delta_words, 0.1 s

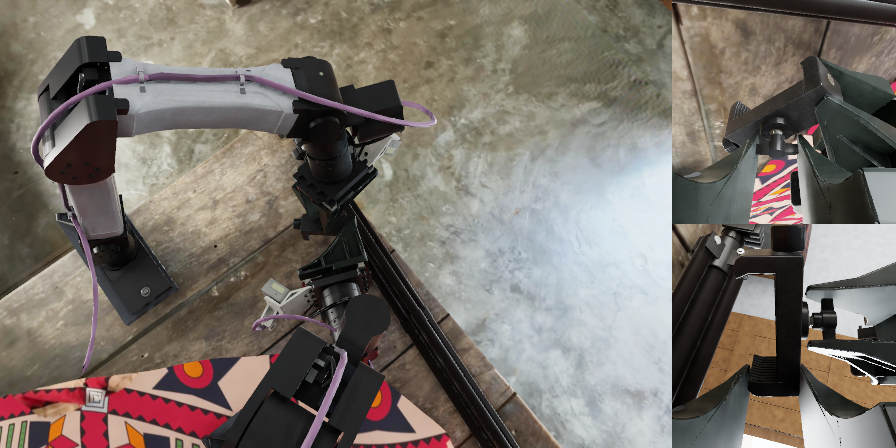R 19 788 248, -23 22 95, -12 -97 20, 32. L -19 764 266, 14 97 -21, 69 -25 -68, 27. Camera 893, 0 95 32, 100 0 0

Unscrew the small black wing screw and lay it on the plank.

R left 1 down 1 away 1 tipaway 0 close 32 L left 1 up 5 away 1 tipnear 2 ccw 9 tipleft 2 close 27
